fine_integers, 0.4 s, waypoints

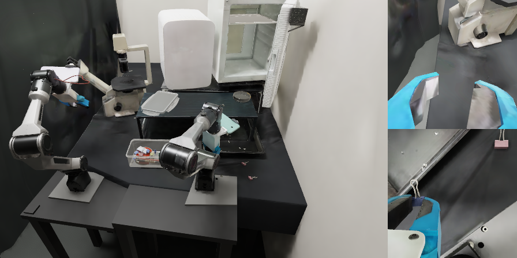R 125 -302 48, 32 -13 -94, -68 -72 -13, 17. L 270 324 202, 72 2 -69, 6 -100 3, 40. Camera -714 -240 786, 81 2 -58, 3 -100 1
12518,-30210,4779,-28590,11721,-5428,1667,26964,32407,20233,28833,1120,12318,4029

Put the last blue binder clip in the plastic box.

14314,-24145,6779,-30201,2322,-5622,236,26999,32401,20280,28832,1156,12328,4098
